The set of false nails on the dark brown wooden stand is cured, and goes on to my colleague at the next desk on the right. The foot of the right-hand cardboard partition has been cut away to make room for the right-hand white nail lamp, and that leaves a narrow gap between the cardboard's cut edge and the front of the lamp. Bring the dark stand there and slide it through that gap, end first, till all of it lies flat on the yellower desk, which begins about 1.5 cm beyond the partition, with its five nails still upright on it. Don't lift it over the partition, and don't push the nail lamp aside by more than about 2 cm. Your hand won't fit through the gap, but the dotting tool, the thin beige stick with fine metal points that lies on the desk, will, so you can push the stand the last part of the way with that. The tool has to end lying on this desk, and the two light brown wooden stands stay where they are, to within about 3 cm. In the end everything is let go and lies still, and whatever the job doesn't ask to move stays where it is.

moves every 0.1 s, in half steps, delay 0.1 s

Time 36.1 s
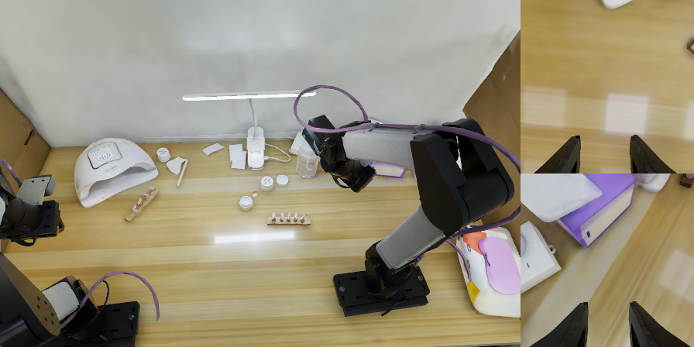C553 R563674380554575538557500418027 L385668338495595531599500514031

R422488497500488498500 L499492506
R440490497500490498500
R444490495500492498500
R440490495500490496500
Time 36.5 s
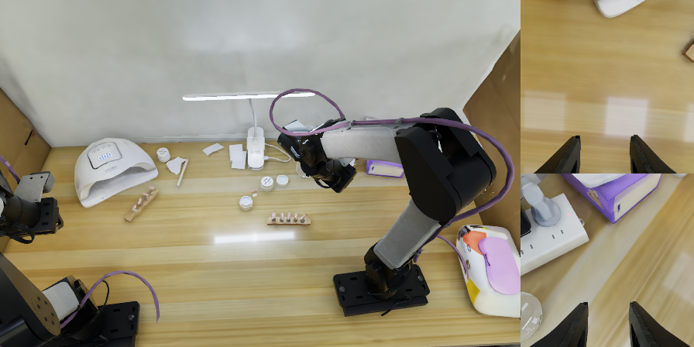C553 R550673380551575542563501423027 L385667339496594533599500513031

R424490499500486496500
R438490496500488496500
R442490497500490496500
R440490497500488496500
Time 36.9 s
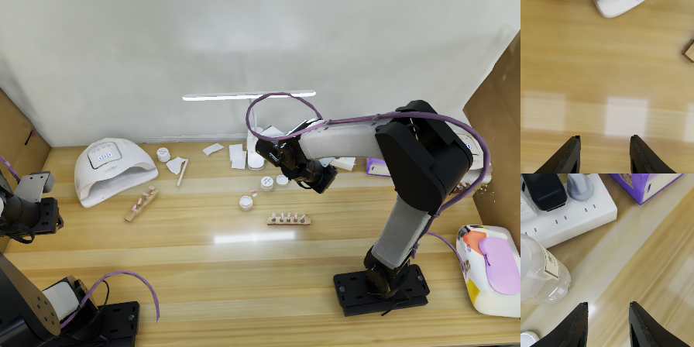C553 R539673381548574547569501428027 L385667339496594533599500513031

R424490499500484496500
R442490499500488496500
R444490499499488494500
R440490499499488494500
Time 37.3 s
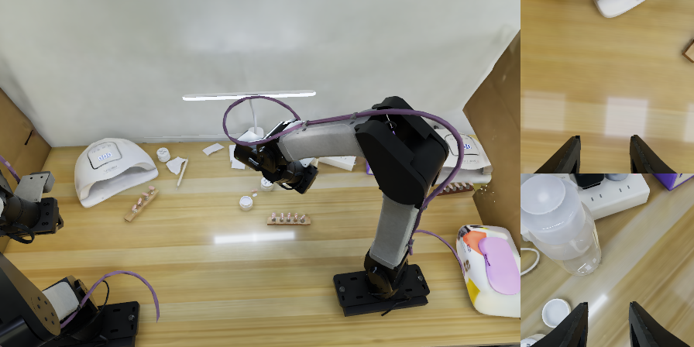C553 R527673381544574551575502433027 L385667339496594533599500513031

R424490499499484494500
R440492497499486494500
R444492497499486494500
R442492499499486492500
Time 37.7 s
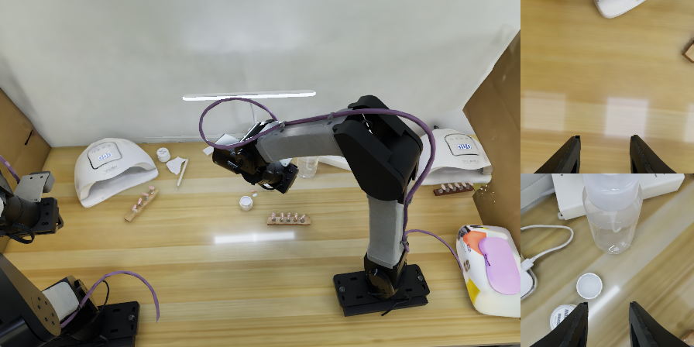C553 R514673382539574555580502439027 L385667339496594533599500513031

R424492501501482494500
R442494501499486494500
R444494499499484492500
R440492501499484490500
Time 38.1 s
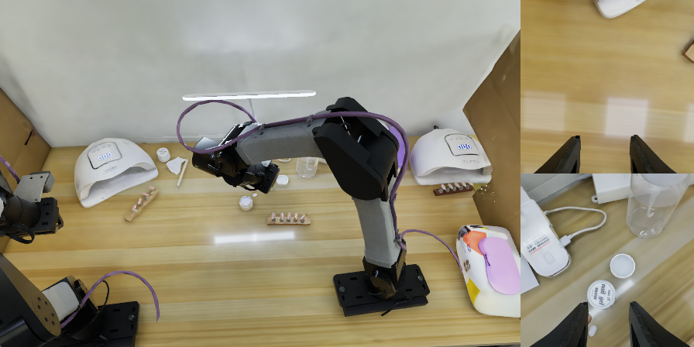C553 R502673382535574558584504445027 L385667339496594533599500513031

R423492503499480490500
R440494499499482492500
R444496499497482490500
R442496501497480490500
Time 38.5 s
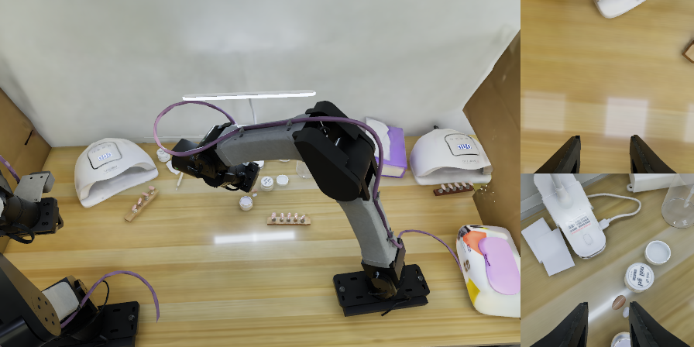C553 R490672383530573561588504452027 L385667339496594533599500513031

R421496505499478490500
R440498501499482490500
R440498499499482490500
R440500501499480488500
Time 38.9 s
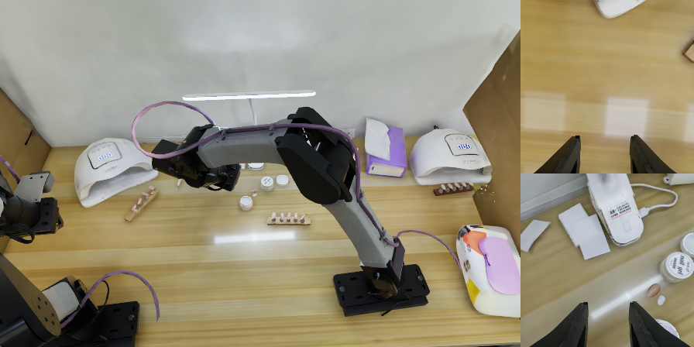C553 R478673384525573564591504459027 L385667339496594533599500513031

R423500503499478490500
R442502499499480490500
R442506499499480488500
R440508499499480488500
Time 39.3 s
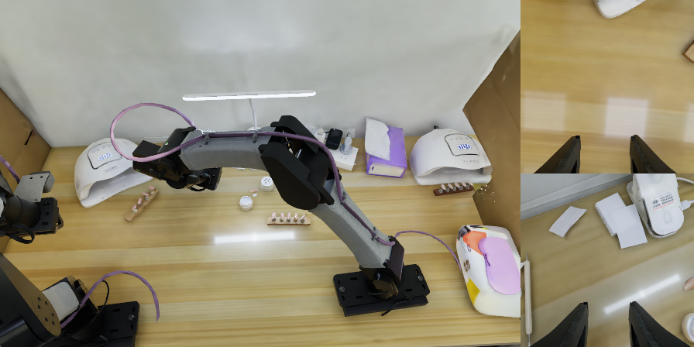C553 R467673385520572566594505466027 L385667339496594533599500513031

R421510503499478490500
R442510499499482490500
R448514497499480488500
R456516496499480488500
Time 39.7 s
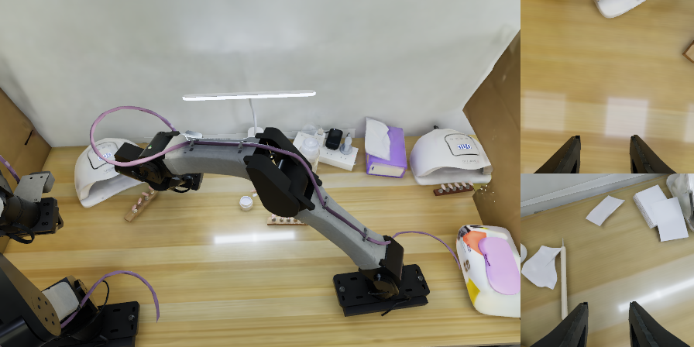C553 R455675386514572568597504475027 L385667339496594533599500513031

R452516500499480490500
R456516496499482490500
R468512495499486490500
R476510494499486492500
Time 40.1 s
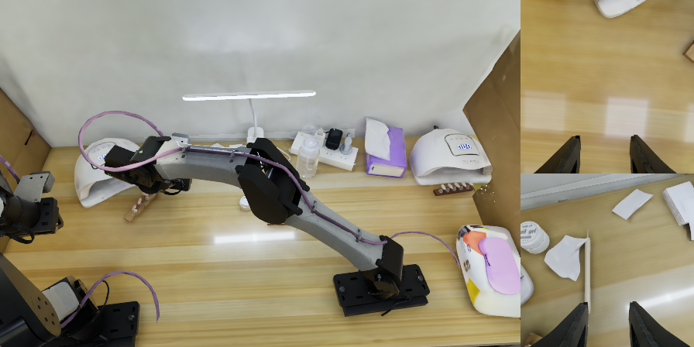C553 R447677386510571569598503482027 L385667339496594533599500513031

R482510494499486492500
R482510494499486492500
R478512496499486494500
R476514496498486496500
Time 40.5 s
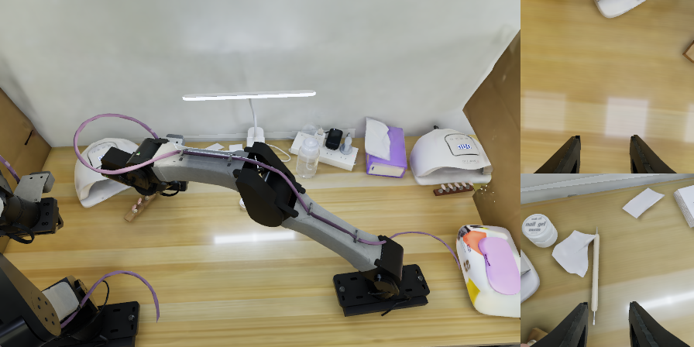C553 R445678386509571570599501486027 L385667339496594533599500513031

R474512496500486496500
R474510494500486498500
R478510494498488498500
R484508495498492498500
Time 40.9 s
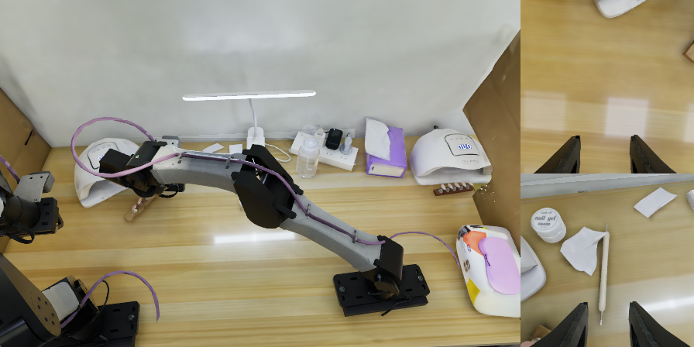C553 R442680387506571570600500492027 L385667339496594533599500513031

R488508495498494498500
R491508493
R493506493
R493506493
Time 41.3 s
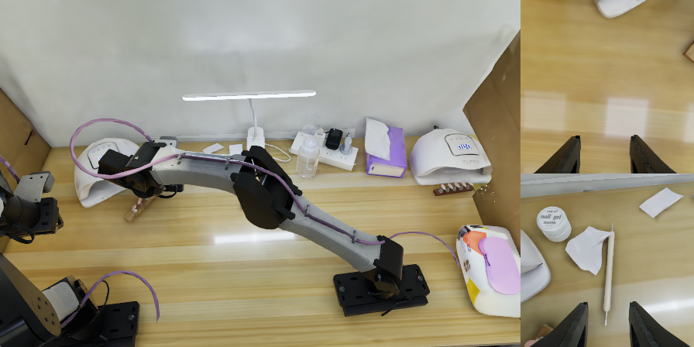C553 R441680387505571571600500493027 L385667339496594533599500513031

R495504493
R497504494
R498504496
hold
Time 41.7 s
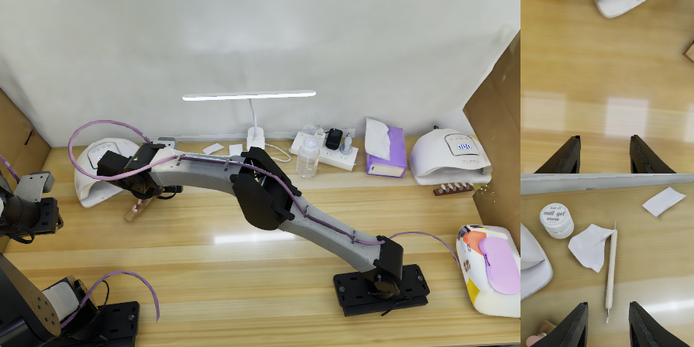C553 R440680386505571571600499494027 L385667339496594533599500513031

hold
hold
R500518504
R501536510
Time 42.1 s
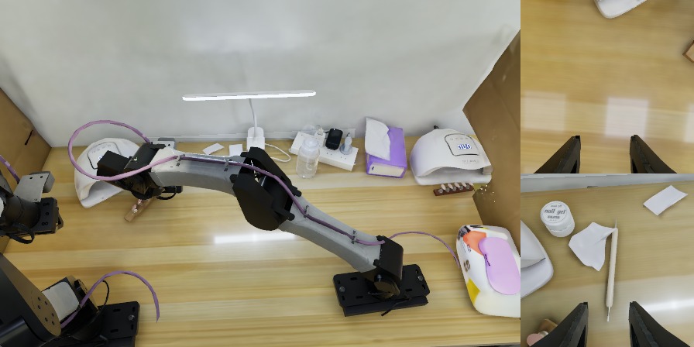C553 R440680386504571570600499495027 L385667339496594533599500513031

R503552514
R505560516498502498500
R501544514
R503536516
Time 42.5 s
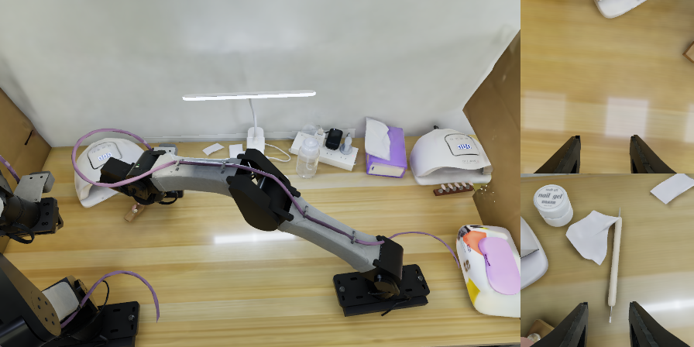C553 R440686386504571570600498496027 L385667339496594533599500513031

R502524518
R504522518502504504500
R507524517
R509526513
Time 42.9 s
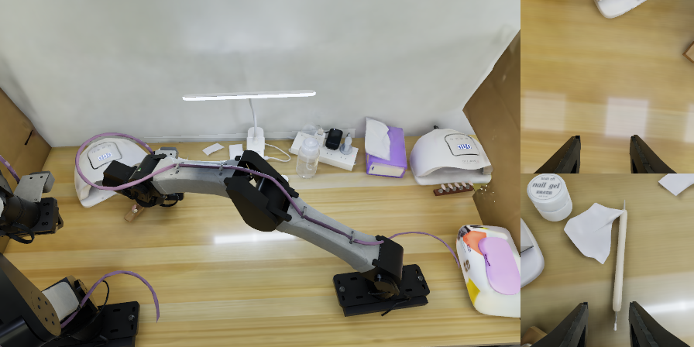C553 R439691387504571570600499496027 L385667339496594533599500513031

R507522513
R507522513
R509526515
R511524513
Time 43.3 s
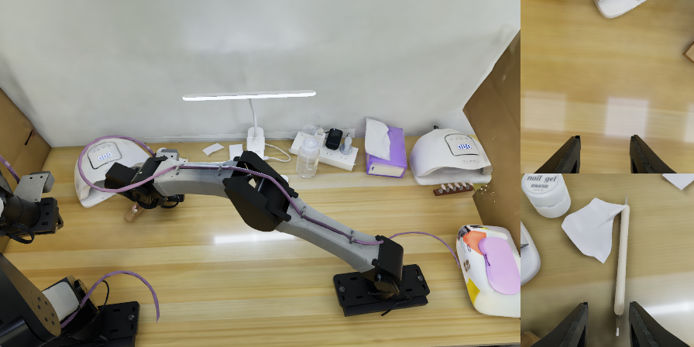C553 R439693387503571570600500495027 L385667339496594533599500513031

R511520511
R511514509
R509510509
R511510509
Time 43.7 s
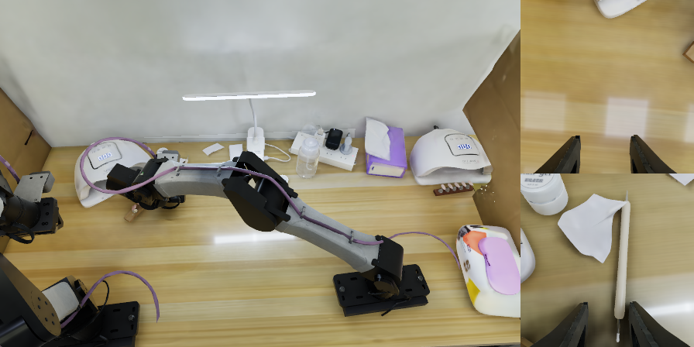C553 R439694388503571570600500495027 L385667339496594533599500513031

R511510509
R509508507
R509508507
R510506505
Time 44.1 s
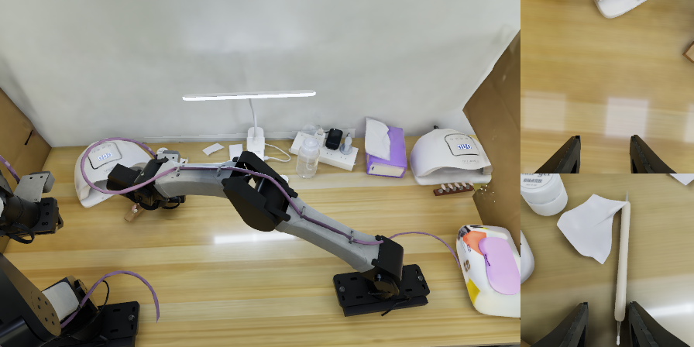C553 R439695388503571570600500495027 L385667339496594533599500513031

R510506505
R510506505
R510506503
R508506503
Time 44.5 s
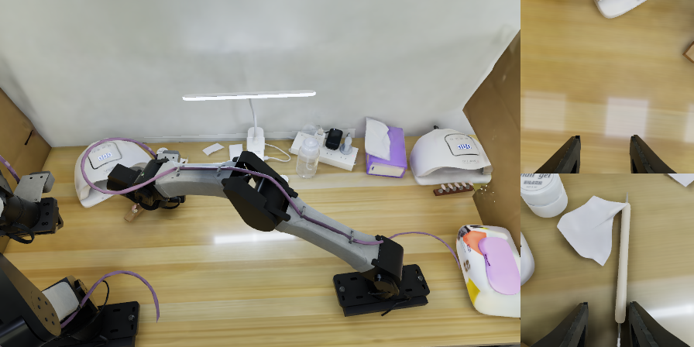C553 R439695389503570571600501495027 L385667339496594533599500513031

R508506503
R508506503
R508506503
R508506503
R508506503
R508506503
R508506503
R508506503
R513504507
R521504510
R521504510498502498474
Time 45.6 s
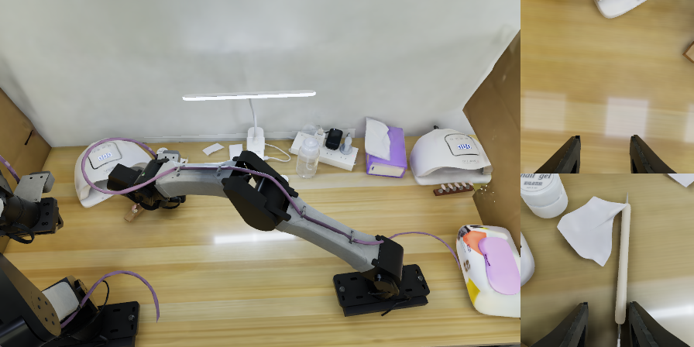C553 R439695389503570571600501495027 L385667339496594533599500513031

R517504508496502496474
R512504503496502496490
R506504497496500496495
R507504495496500496495
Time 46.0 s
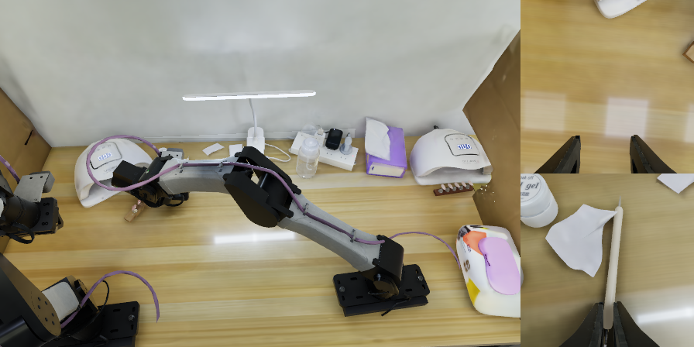C553 R441695391503570571600502494006 L385667339496594533599500513031

R507504495496500496495
R510496481
R515488467
R525462448496508496495
R530438430496516496495
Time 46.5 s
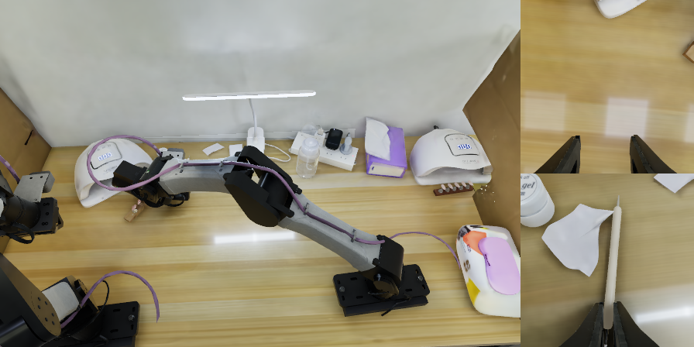C553 R442695390505571571600500493006 L385667339496594533599500513031

R536404411498524500495
R532372390499526506495
R514378415505520512495
R520378434508518519495
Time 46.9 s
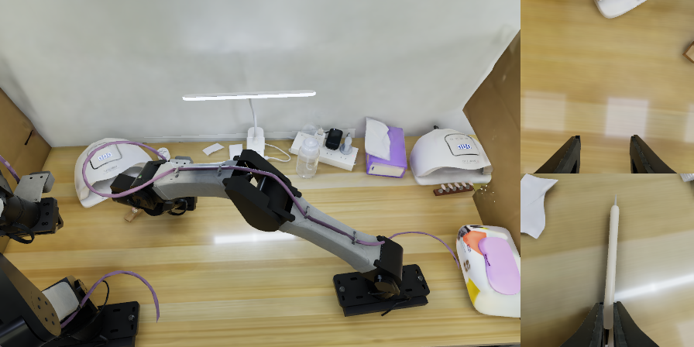C553 R451691378519573565598490483006 L385667339496594533599500513031

R533392447510518519495
R551406446510520517495
R534420455510516517495
R536432455510514519495
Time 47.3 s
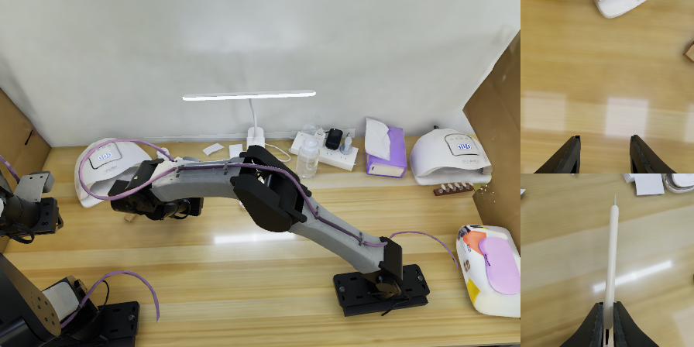C553 R458683371524573564596490475006 L385667339496594533599500513031

R542442456508514519495
R557446453508516519495
R533444465510512523495
R533448469510512523495
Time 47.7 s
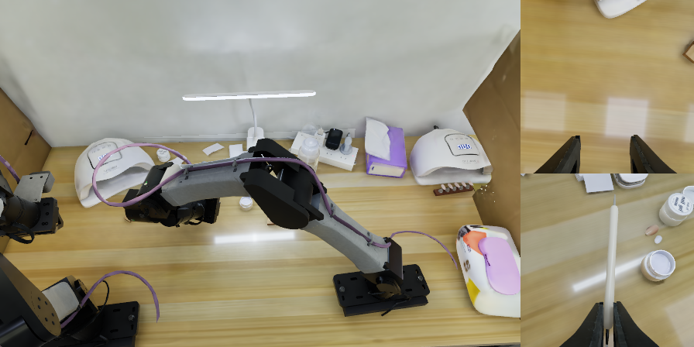C553 R471680365532572561593488466006 L385667339496594533599500513031

R539452469510512523495
R553456469510514521495
R535456473510512523495
R534458479510512525495
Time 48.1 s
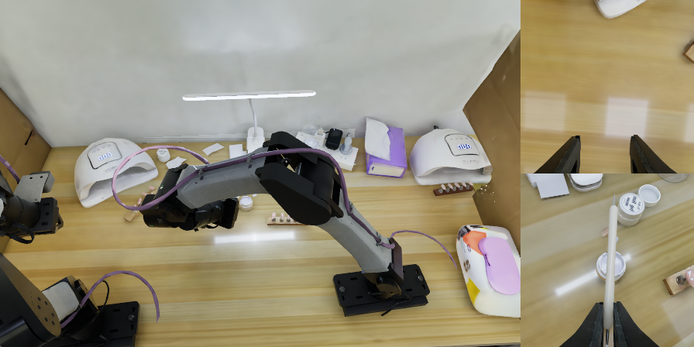C553 R483678361537572559590488458006 L385667339496594533599500513031

R540462482510512523495
R558466479508514521495
R539466486508510521495
R541468490508512521495
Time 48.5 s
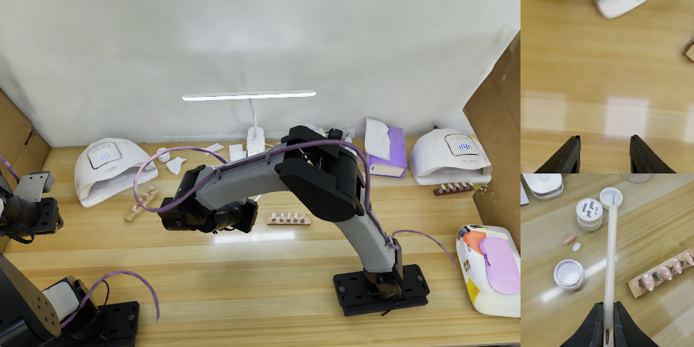C553 R494676358540572557587490452006 L385667339496594533599500513031

R547470494508512521495
R562472498508516519495
R544472500508512519495
R542474502510512519495
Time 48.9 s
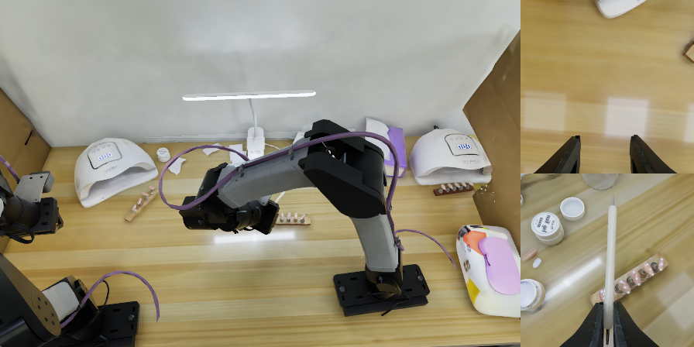C553 R506675356543572553583491445006 L385667339496594533599500513031

R548478502510512517495
R566480502508514517495
R546478504508510517495
R543480508510510517495
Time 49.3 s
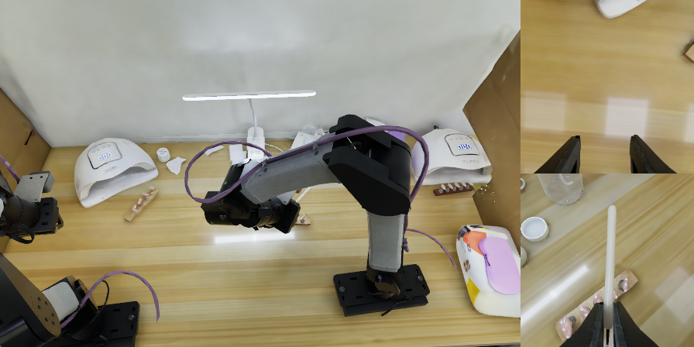C553 R518675356547573550578491439005 L385667339496594533599500513031

R547482510511510515495
R565486512509512515495
R545482512509508515495
R543484516511508515495
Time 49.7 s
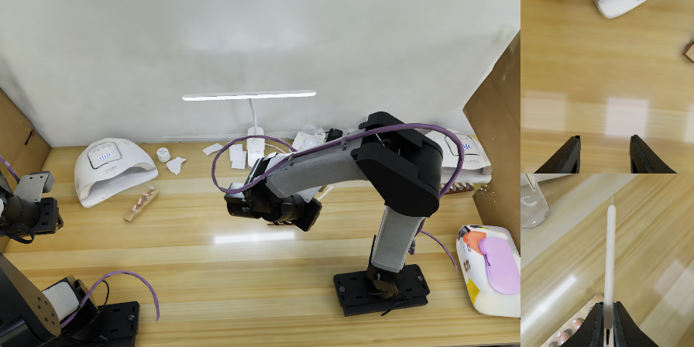C553 R530674357550573546573493432005 L385667339496594533599500513032

R547488518509506513495
R564490522509510511495
R544486520509504509495
R540488526511502509495
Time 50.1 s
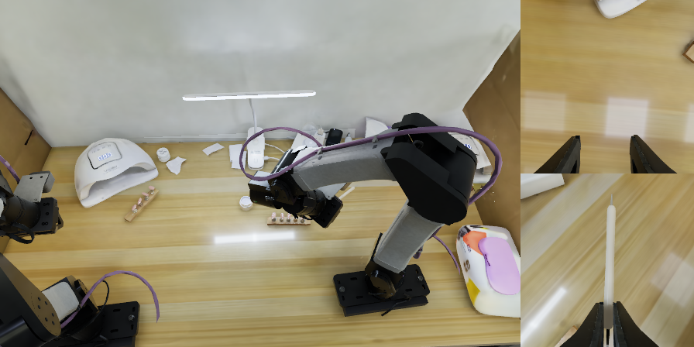C553 R542674358553575540566494425005 L385667339496594533599500513032

R548490528511502507495
R565492532511506507495
R543486532514502505495
R541488536516498503495
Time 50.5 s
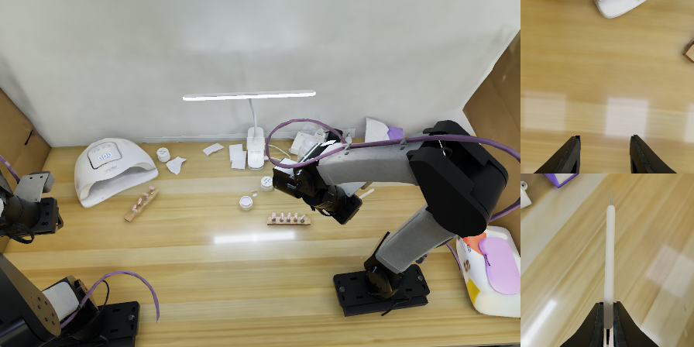C553 R554676359555577533559494419005 L385667339496594533599500513032

R548492541516500503495
R568494542516504501495
R545488540518500502495
R540492546518496500495
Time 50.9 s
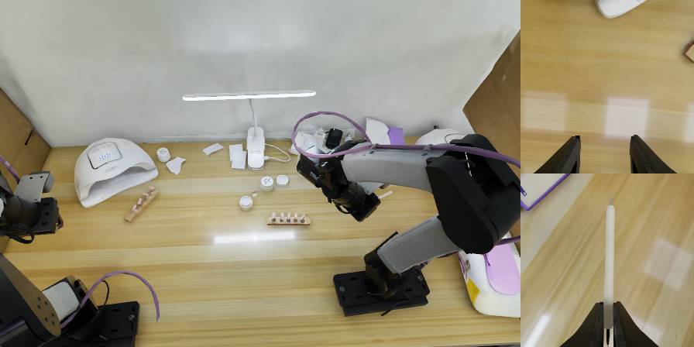C553 R563677361556578528553493415005 L385667339496594533599500513032

R548498549518498500495
R568502550518506498495
R546494548518500498495
R535496553520496498495
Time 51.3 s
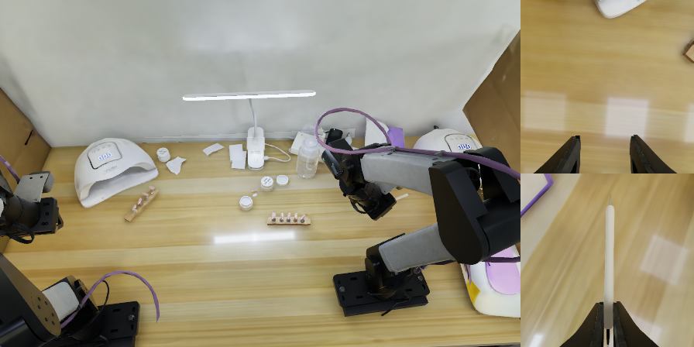C553 R575681362557579523545493411005 L385667339496594533599500513032

R533498555520498498495
R537502552520502498495
R531502551518502498495
R516496548518498498495
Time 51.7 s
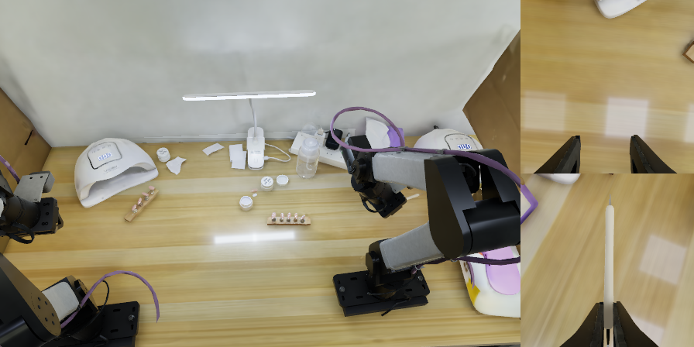C553 R582683365559578521542493409005 L385667339496594533599500513032

R512494545518498500496
R510494543518500500495
R510494539518502500496
R508494539518502498496
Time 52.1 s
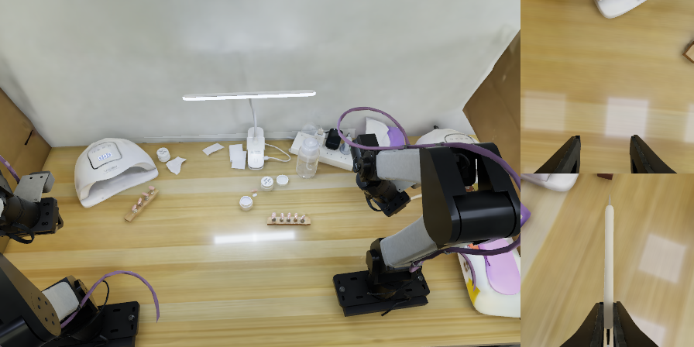C553 R586686367559579519539493408005 L385667339496594533599500513032

R508492539518502498496
R511492537518502498496
R511492537518502498496
R507488537518500498496
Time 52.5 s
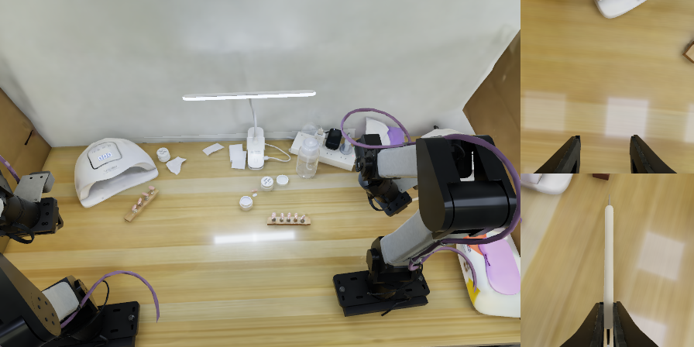C553 R588688367559579517536493407005 L385667339496594533599500513032

R501484534516498495496
R497482532516498495496
R497480532516498495496
R497480532516498495496
